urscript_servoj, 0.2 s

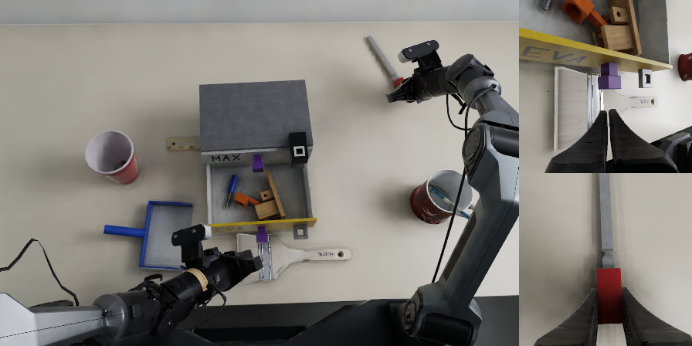R joints -16 136 -96 27 36 -56, 527 -385 15, 43 17 -89, 35 -94 0, 20. L joints -79 89 -22 -45 -21 -43, 126 5 85, 43 -58 -69, 4 -76 65, 3. Camera -3 -2 848, 36 -3 -93, -3 -100 2
servoj([-0.2802, 2.3786, -1.6724, 0.4741, 0.6247, -0.9728]) # right
rq_move(205) # right
servoj([-1.3717, 1.5566, -0.3813, -0.7832, -0.3681, -0.7422]) # left
rq_move(248) # left

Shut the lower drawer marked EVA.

servoj([-0.2401, 2.2573, -1.6504, 0.3641, 0.6781, -0.9208]) # right
rq_move(255) # right
servoj([-1.4527, 1.7734, -0.4891, -0.8792, -0.4830, -0.7132]) # left
rq_move(249) # left
